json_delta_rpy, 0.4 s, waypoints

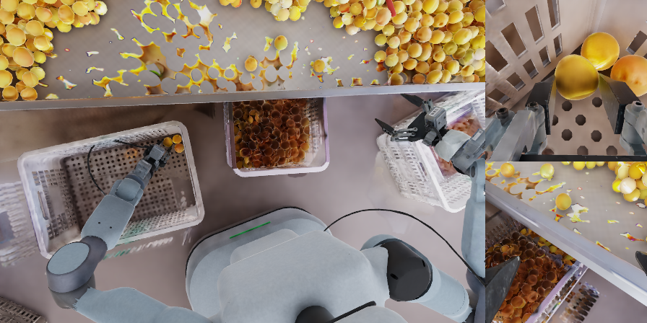R 304 -447 531, 75 30 -59, 39 -92 3, 101. L 446 181 35, 43 -56 -70, -79 -61 1, 36. Camera 348 91 1318, -6 -13 -99, -34 -93 15

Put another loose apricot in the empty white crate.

{"left": {"position": {"x": 2.7, "y": -4.5, "z": -4.6}, "rotation": {"roll": 0.2, "pitch": 0.1, "yaw": 0.0}, "grip": 0.33}}
